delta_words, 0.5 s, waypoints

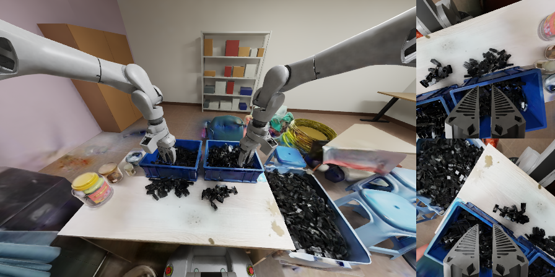R 196 460 423, -5 100 6, -85 -1 -53, 37. L -198 461 437, 4 100 8, -94 1 34, 34. Base. Camera 643, 1 59 81, 100 -1 0

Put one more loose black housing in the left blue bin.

R right 0 open 2 L right 5 down 8 near 15 cw 1 open 19
